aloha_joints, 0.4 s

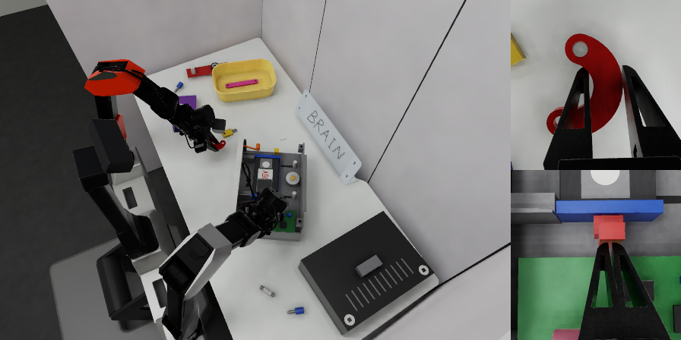R joints 19 102 -60 11 24 -29, 344 -148 114, 35 61 -71, 86 -50 0, 0. L joints -33 103 -54 12 6 -4, 308 153 65, 48 -22 -85, -49 -87 -4, 21. Camera 107 -571 1157, 23 45 -86, 90 -45 0
[-0.569, 1.789, -0.943, 0.202, 0.112, -0.065, 0.21, 0.329, 1.781, -1.054, 0.197, 0.420, -0.505, 0.00]

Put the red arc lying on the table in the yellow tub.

[-0.399, 1.808, -1.062, 0.298, 0.059, 0.036, 0.00, 0.329, 1.781, -1.054, 0.197, 0.420, -0.505, 0.00]
